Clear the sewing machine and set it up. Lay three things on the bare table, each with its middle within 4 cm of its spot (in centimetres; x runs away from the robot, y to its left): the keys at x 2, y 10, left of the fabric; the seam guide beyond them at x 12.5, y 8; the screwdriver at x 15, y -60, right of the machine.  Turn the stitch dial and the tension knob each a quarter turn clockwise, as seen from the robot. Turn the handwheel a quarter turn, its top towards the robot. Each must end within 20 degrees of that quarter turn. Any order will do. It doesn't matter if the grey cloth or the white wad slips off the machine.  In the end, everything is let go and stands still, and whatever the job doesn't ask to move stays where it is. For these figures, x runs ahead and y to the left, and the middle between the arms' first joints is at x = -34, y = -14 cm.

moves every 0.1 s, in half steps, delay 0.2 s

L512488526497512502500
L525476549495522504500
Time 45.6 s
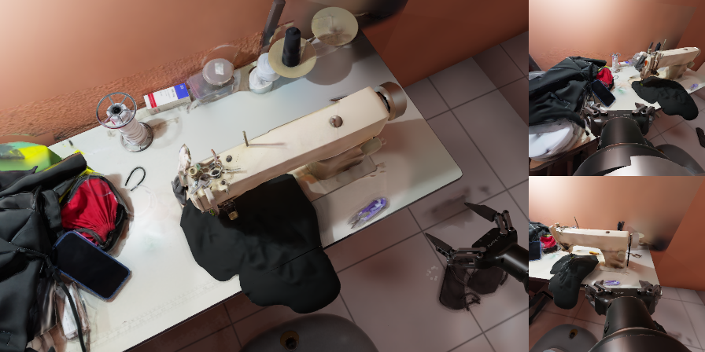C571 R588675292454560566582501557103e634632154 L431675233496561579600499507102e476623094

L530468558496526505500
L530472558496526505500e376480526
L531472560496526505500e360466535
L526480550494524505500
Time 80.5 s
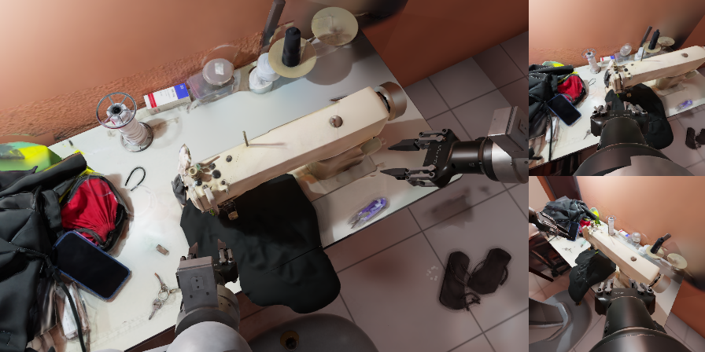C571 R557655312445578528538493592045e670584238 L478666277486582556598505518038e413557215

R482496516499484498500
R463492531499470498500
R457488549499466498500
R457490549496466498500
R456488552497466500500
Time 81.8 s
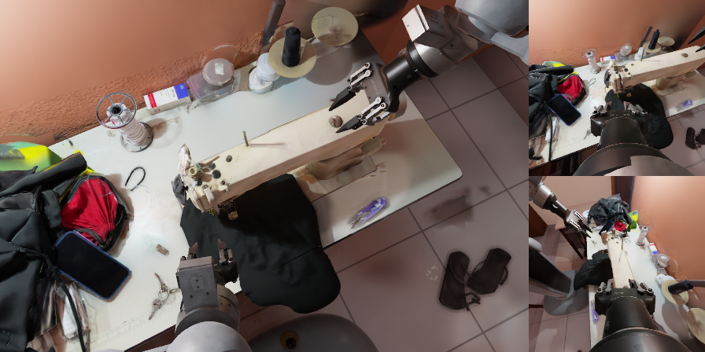C571 R533651330443581486476500597045e638575280 L478666277486582556598505518038e413557215

R435502540502496486500
R438506541502496486500
R441508541502496486500
R438508541502496486500
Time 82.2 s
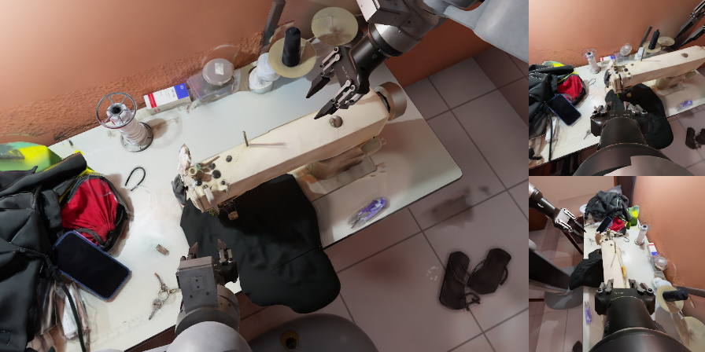C571 R523652337451586485473501596045e622572288 L478666277486582556598505518038e413557215

R439516539501498484500
R441524538502498483500
R455524527502498486500
R466536519501498489500
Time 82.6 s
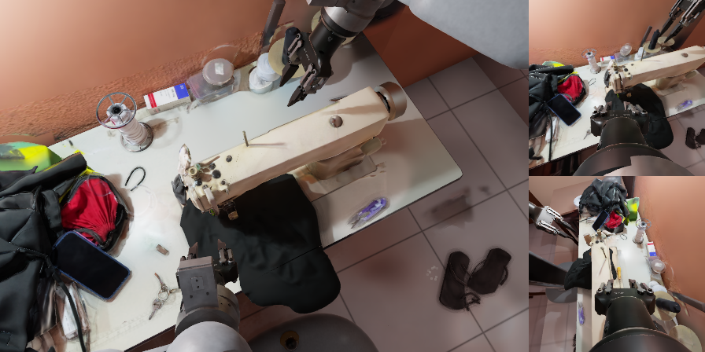C571 R510654344461591484470504595045e602572294 L478666277486582556598505518038e413557215

R471556515501498489500e424516503
R474556505500498490500e430516501
R483558501500498490500
R490564500501498492500
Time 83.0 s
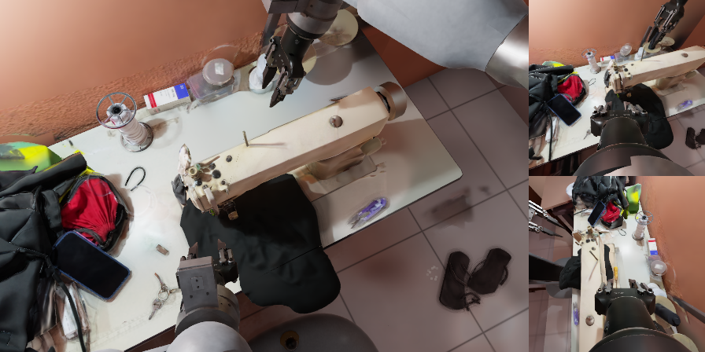C571 R503662347468594484468506595045e586575296 L478666277486582556598505518038e413557215

R491576492501496489500
R494546495501498494500
R492544496
R493558501
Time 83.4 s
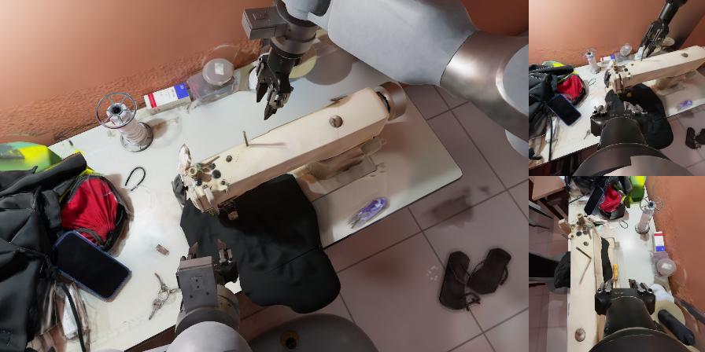C571 R500675346475595484467507594045e577580296 L478666277486582556598505518038e413557215

R487570490499500498500
R491546492e475520497
R493536498
R500534503
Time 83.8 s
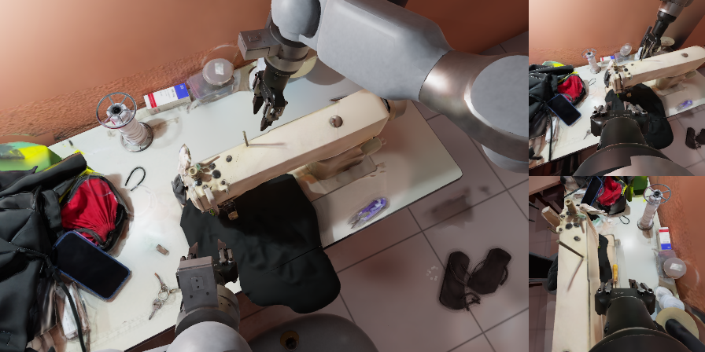C571 R499684345475595484467507594045e574586296 L478666277486582556598505518038e413557215

R495536496
R495528496
R496522498
R497518500
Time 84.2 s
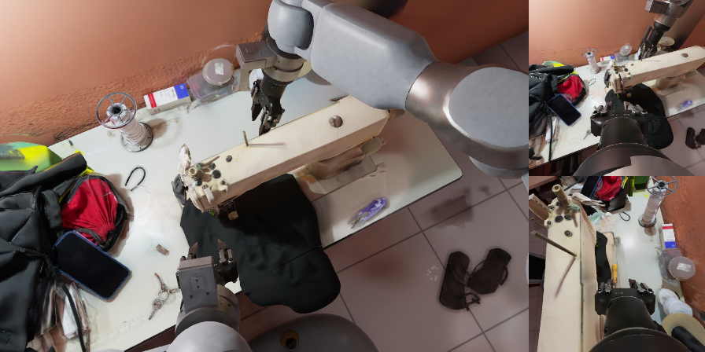C571 R498692345476596484467508594045e570589295 L478666277486582556598505518038e413557215

R497516500
R497514500
R498512501
R498512501
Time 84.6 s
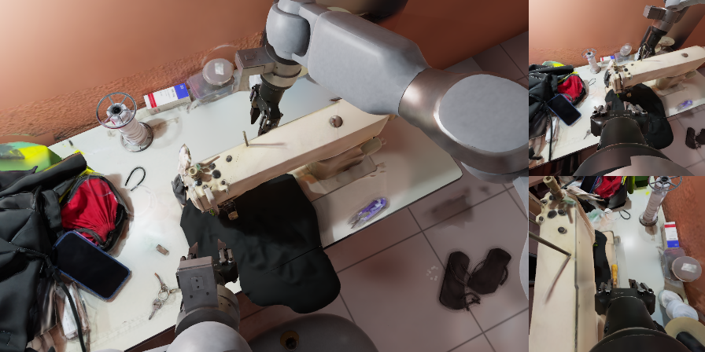C571 R497695344475596484467508594045e569592295 L478666277486582556598505518038e413557215

R497512500
R497508500
R500504500
hold
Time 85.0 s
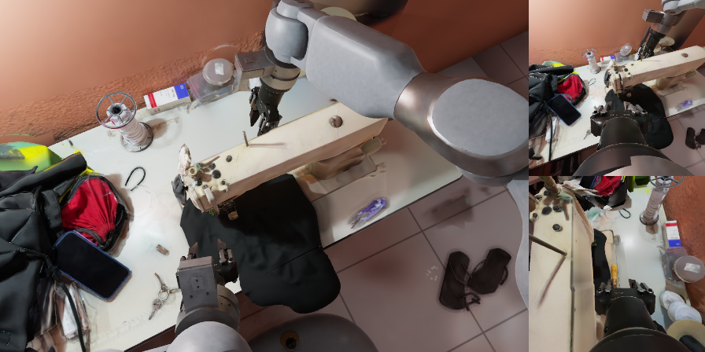C571 R496697344475596484467508594045e568593294 L478666277486582556598505518038e413557215

hold
R498530494499496498500
R492558486498492497500
R492554483498494497500
R493546485
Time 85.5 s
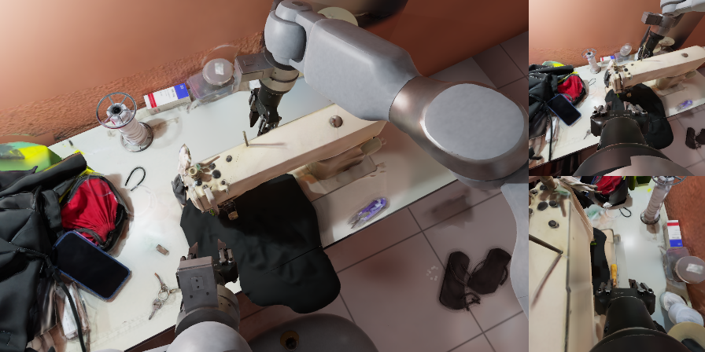C571 R496701344476596483465508593045e566596293 L478666277486582556598505518038e413557215

R499546486499500498500
R497546477e478532484
R494536479
R499516493499500498460e491512495
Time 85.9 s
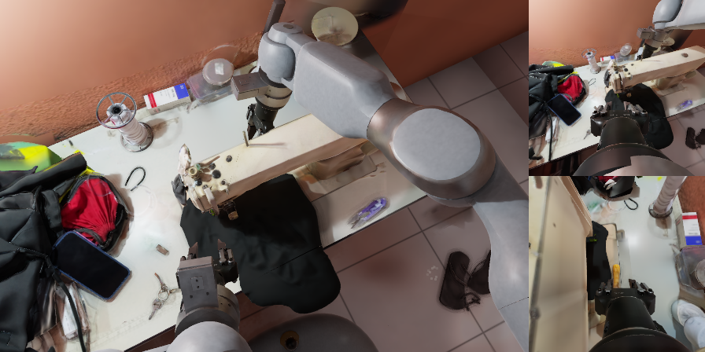C571 R495711340478596481463510593045e560603290 L478666277486582556598505518038e413557215

R498506494497500500460
R498500501500500500467
R500500503501500502479
R498500501500500500479
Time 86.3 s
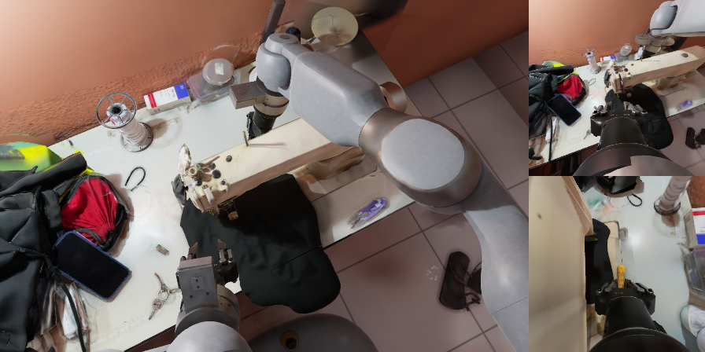C571 R495714338478596480463511592022e558606289 L478666277486582556598505518038e413557215

R500500500500500500479
R500478513
R504456525504500502490
R506424541508502504490e535438526
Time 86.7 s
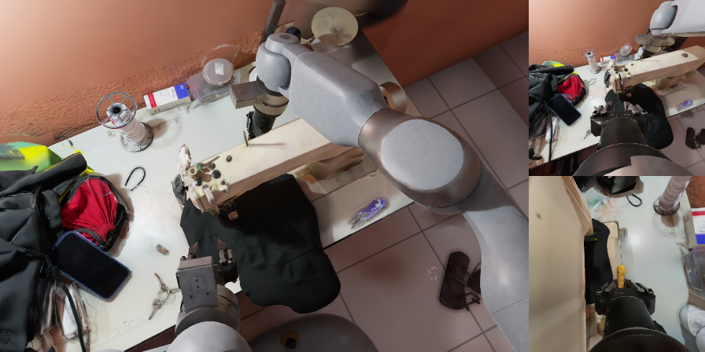C571 R495714338478596480463511592022e559605289 L478666277486582556598505518038e413557215

R513404540506500505490
R508438524
R502478506
R497502492
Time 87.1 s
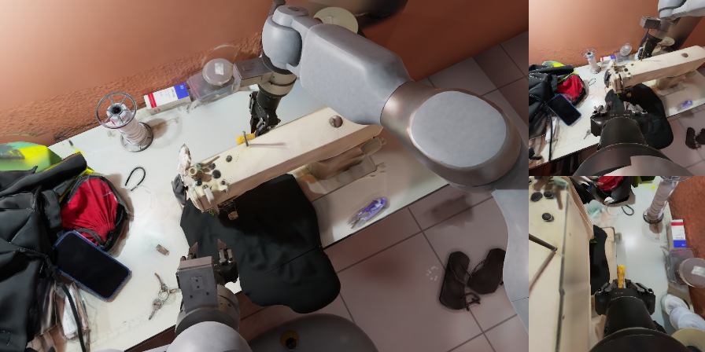C571 R496700345476596484463506593022e564596293 L478666277486582556598505518038e413557215

hold
hold
hold
hold
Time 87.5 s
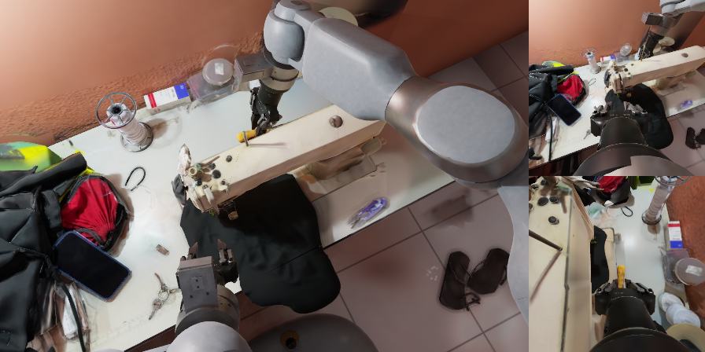C571 R497699345476596484463506593022e566594294 L478666277486582556598505518038e413557215

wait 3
R511456507501502502490
R524412514504504502490
R531384527506504505490
R530386520504504505490
R533392513502504503490
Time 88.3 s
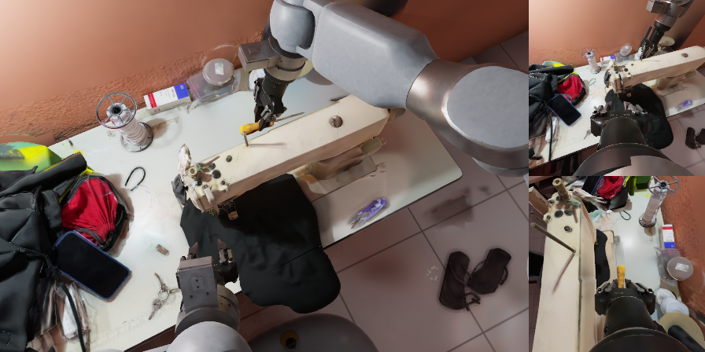C571 R499689347475596486465505593022e572586295 L478666277486582556598505518038e413557215

R537392515505502504490
R545396513505502504490
R551400511
R565420508502504503490
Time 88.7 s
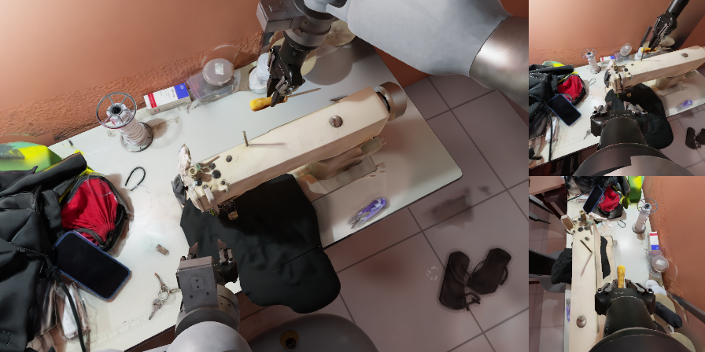C571 R506667350472595489467501594022e584572296 L478666277486582556598505518038e413557215

R576436507504508502490
R584464503503510500490
R576480500503508500490
R569492497503508500490
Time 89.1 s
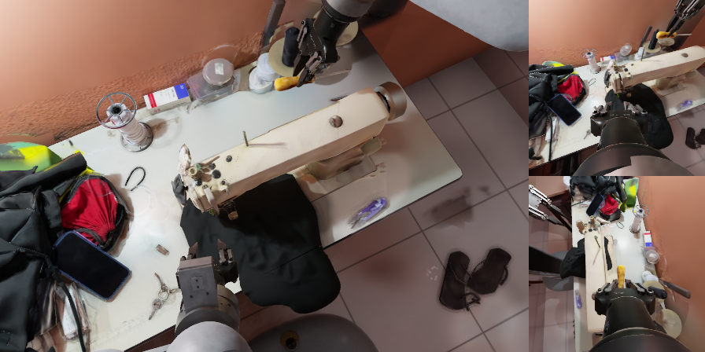C571 R519652352470595491471499596022e598562293 L478666277486582556598505518038e413557215

R570494496503508500490
R572498495502508499490
R576500497502508499490e559484475
R547498499
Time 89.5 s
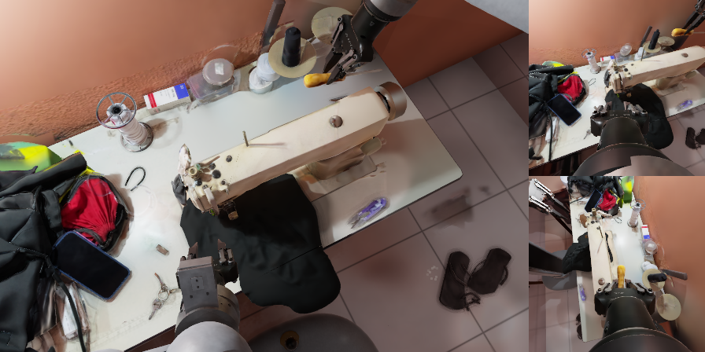C571 R533650351469595495476498597022e611559290 L478666277486582556598505518038e413557215

R549498498503504500490
R560498496503506500490
R580498499503510500490
R547498499503506500490
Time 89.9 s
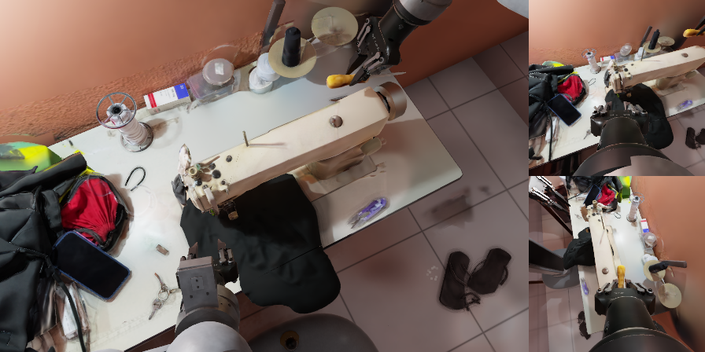C571 R545650351469595497480497598022e620557286 L478666277486582556598505518038e413557215

R546500497502506499490
R559504497502506499490
R578504500503510500490
R547502499501506502490
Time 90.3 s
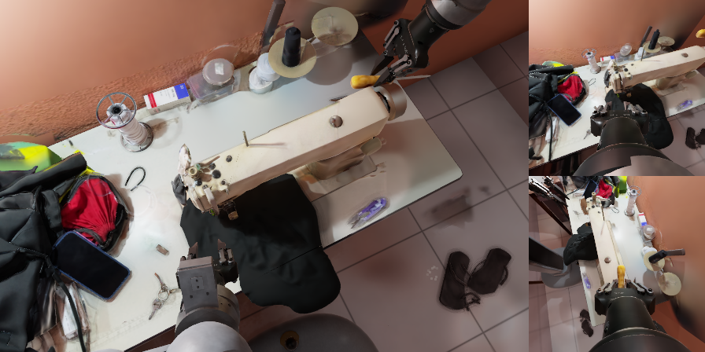C571 R556651350470595499484496599022e628557282 L478666277486582556598505518038e413557215

R543506497500506500490
R558512496500508500490
R576516497500510500490
R573520496498510501490
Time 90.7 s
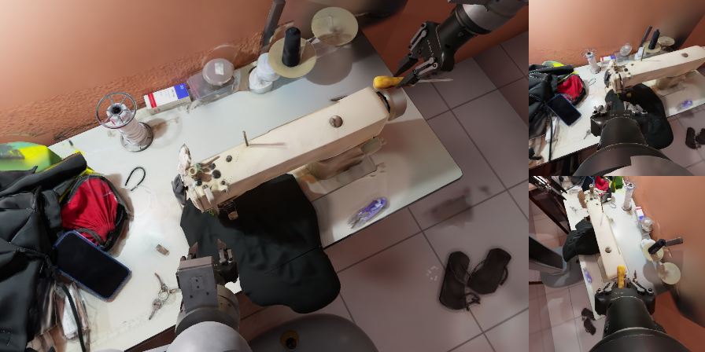C571 R565651350469595501488495599022e635558278 L478666277486582556598505518038e413557215

R569524497497512500490
R572528498494512499490
R569532497494512499490
R569538497497514500490
